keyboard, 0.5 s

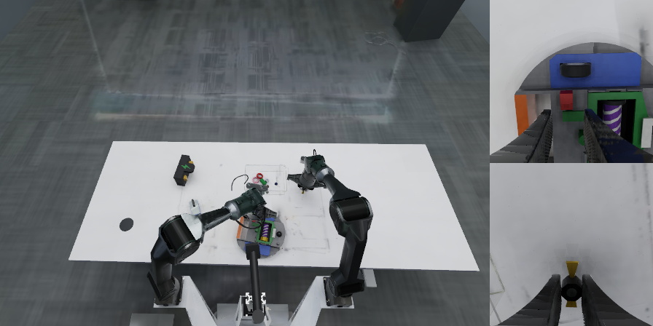R 237 1005 501, 2 100 6, 96 0 -27, 15. L 18 955 360, 3 99 15, 98 0 -20, 24. Camera 1059, -2 85 53, 100 2 0

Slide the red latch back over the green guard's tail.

R> x15 L> a1 f41 w4 q1
